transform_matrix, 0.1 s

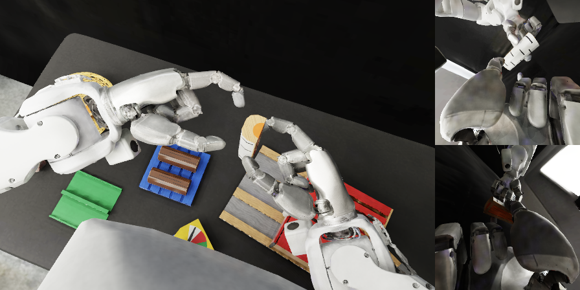R 389 1 353, 4 100 1, -100 4 -2, 35, tips -46 -75 195, -44 -121 195, -21 -78 98, -2 -81 93, 17 -87 81. L 392 47 398, -8 -96 -25, 99 -10 4, 53, tips -51 69 198, -49 131 197, -19 78 100, 0 81 94, 19 84 83. Camera 197 -11 842, 34 12 -93, 34 -94 0
right matrix: 0.016 -0.999 0.044 0.389 0.014 0.044 0.999 0.001 -1.000 -0.015 0.015 0.353; gripper: 0.035; thumb: -0.046 -0.075 0.195; index: -0.044 -0.121 0.195; middle: -0.021 -0.078 0.098; ring: -0.002 -0.081 0.093; little: 0.017 -0.087 0.081
left matrix: 0.067 0.994 -0.085 0.392 0.249 -0.099 -0.963 0.047 -0.966 0.043 -0.254 0.398; gripper: 0.053; thumb: -0.051 0.069 0.198; index: -0.049 0.131 0.197; middle: -0.019 0.078 0.100; ring: 0.000 0.081 0.094; little: 0.019 0.084 0.083

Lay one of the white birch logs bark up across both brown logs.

right matrix: 0.017 -0.999 0.044 0.389 0.013 0.045 0.999 0.001 -1.000 -0.016 0.014 0.353; gripper: 0.018
left matrix: 0.068 0.994 -0.084 0.391 0.248 -0.099 -0.964 0.044 -0.966 0.044 -0.254 0.397; gripper: 0.055; thumb: -0.050 0.069 0.198; index: -0.049 0.130 0.197
